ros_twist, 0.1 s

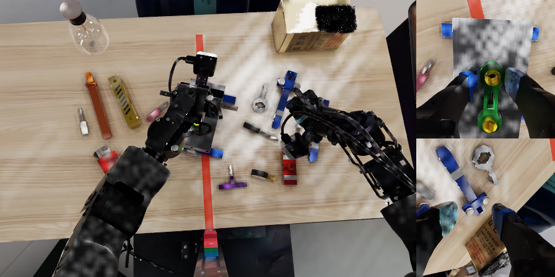R 355 -210 111, 50 29 -81, 55 62 56, 35. L 398 -5 89, 36 -11 -93, -27 -96 1, 27. Camera 154 1 750, 22 -2 -98, -5 -100 1

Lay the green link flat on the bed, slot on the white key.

right_twist: {linear: {x: 0.021, y: -0.002, z: -0.056}, angular: {x: -0.57, y: 0.08, z: 0.34}}
right_gripper: {position: 0.034}
left_twist: {linear: {x: 0.000, y: 0.000, z: 0.000}, angular: {x: 0.00, y: 0.00, z: 0.00}}
left_gripper: {position: 0.000}
